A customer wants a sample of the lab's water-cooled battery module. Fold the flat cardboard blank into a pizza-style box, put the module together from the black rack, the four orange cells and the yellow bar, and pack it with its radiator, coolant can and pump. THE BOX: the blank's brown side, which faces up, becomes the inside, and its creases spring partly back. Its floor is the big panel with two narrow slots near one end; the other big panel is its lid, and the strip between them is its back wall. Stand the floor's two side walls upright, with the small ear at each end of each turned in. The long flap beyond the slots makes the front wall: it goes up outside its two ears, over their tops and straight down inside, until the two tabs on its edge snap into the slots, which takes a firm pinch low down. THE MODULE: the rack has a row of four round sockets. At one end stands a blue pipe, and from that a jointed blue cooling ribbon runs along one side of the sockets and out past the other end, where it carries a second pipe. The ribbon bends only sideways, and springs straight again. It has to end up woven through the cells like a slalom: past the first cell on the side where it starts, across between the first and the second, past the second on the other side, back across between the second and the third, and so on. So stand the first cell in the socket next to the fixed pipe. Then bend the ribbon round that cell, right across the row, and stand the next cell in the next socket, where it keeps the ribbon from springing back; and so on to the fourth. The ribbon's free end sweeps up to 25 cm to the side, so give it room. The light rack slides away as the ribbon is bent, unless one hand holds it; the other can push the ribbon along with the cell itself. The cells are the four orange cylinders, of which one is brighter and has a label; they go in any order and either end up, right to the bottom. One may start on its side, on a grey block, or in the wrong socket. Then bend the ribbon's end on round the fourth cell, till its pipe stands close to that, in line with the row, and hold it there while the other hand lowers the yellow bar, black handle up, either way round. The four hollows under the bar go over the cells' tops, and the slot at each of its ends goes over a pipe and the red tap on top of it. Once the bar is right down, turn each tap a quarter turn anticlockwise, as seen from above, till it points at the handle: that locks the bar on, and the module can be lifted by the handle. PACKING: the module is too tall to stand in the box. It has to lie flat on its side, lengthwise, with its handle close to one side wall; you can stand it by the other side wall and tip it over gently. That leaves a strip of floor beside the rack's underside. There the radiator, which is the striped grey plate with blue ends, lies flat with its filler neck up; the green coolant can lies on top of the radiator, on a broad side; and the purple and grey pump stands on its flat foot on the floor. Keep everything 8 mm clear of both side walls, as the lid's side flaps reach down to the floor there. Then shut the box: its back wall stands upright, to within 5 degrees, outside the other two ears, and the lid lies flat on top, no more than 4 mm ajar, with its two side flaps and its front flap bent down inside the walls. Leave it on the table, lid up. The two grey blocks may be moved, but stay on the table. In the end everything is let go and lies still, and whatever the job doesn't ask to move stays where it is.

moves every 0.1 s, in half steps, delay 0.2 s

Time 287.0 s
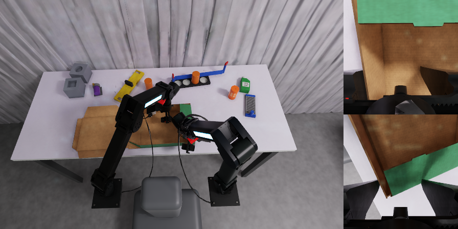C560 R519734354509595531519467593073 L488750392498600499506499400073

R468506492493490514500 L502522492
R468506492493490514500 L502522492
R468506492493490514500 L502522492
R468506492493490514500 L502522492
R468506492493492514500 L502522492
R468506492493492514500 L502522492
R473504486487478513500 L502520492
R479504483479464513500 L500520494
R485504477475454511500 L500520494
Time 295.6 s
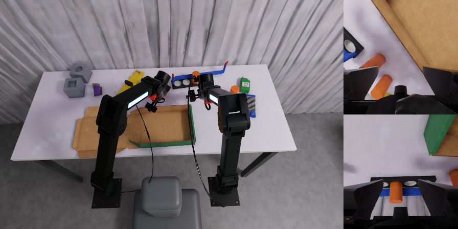C560 R533726412492583555401498488061 L479725404498593537445529422083

R499494576534492506505 L504478532524528501500
R500496564530494504500 L504480528520522501500
R500492566532494504500 L506478530522524501495
R497490578536492504500 L508478531524528501495
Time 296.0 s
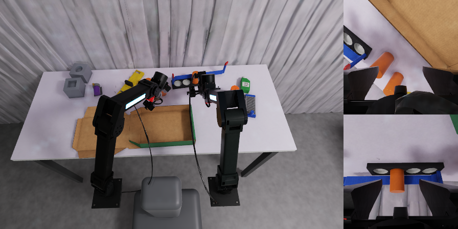C560 R534728424489571570401499485066 L479724408502588547431535436083

R500492564530494504500 L508478529520524499500
R499490546522494503500 L508476533522528499500
R496488540520494503500 L508476533526534500500
R498492526514496503500 L510474537528538500500
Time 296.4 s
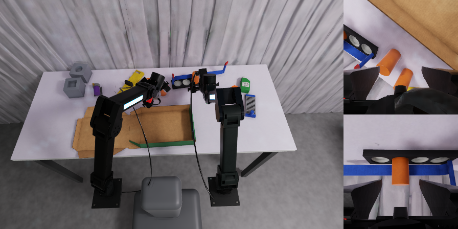C560 R534728434486559579401499483066 L479723411506584553423538449079

R497496512508496500500 L510470541530538502500
R498494508 L512468541530538502500
R498496506 L510470537530540502500
R498498504 L510470537532540502500
